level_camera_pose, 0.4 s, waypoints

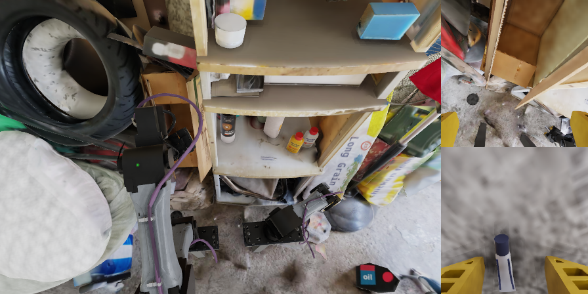R 338 1335 250, -6 100 2, -49 -1 -87, 43. L -152 532 317, -8 79 60, 90 -21 39, 84. Camera 1349, -1 86 51, 100 2 0
R585834312494600502451499413043 L462633329492579560590479539084

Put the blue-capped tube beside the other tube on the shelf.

R585834313495600503451500413038 L462633330492579560590479539085
